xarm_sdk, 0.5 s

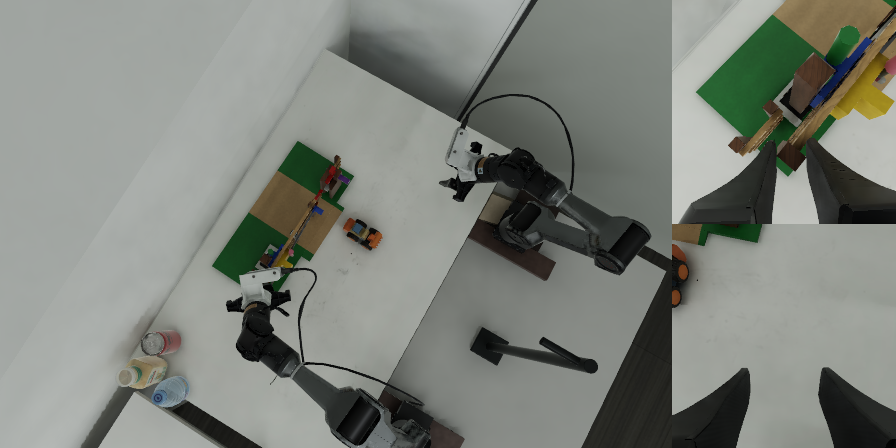R 223 -299 159, 47 7 -88, 15 -99 0, 46. L 479 163 138, 32 -39 -86, -77 -64 0, 20. Camera 291 131 1440, 8 -14 -99, -86 -50 0
right.set_servo_cartesian([223.4, -299.4, 159.2, 179.9, -28.4, 8.7])
right.set_gripper_position(444)
left.set_servo_cartesian([479.3, 162.5, 138.2, 179.7, -30.2, -50.4])
left.set_gripper_position(189)

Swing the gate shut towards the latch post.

right.set_servo_cartesian([223.2, -299.1, 159.1, 179.9, -28.4, 8.7])
right.set_gripper_position(445)
left.set_servo_cartesian([478.0, 156.0, 137.2, 180.0, -29.9, -50.6])
left.set_gripper_position(172)
